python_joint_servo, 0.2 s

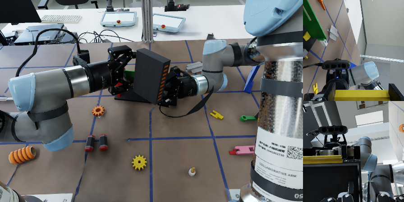R joints 90 -54 101 -20 -28 -108, 360 -3 207, -41 88 23, -20 16 -97, 28. L joints -91 -99 -147 43 39 -74, 418 25 271, 57 -78 -25, 18 -17 97, 80. Camera -16 -11 612, 65 0 -76, -2 -100 -2
right.servo_j([1.569, -0.947, 1.770, -0.349, -0.480, -1.893])
right.gripper.move(0.028)
left.servo_j([-1.589, -1.732, -2.561, 0.749, 0.682, -1.297])
left.gripper.move(0.080)

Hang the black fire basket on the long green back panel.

right.servo_j([1.580, -0.952, 1.771, -0.334, -0.470, -1.905])
right.gripper.move(0.000)
left.gripper.move(0.040)
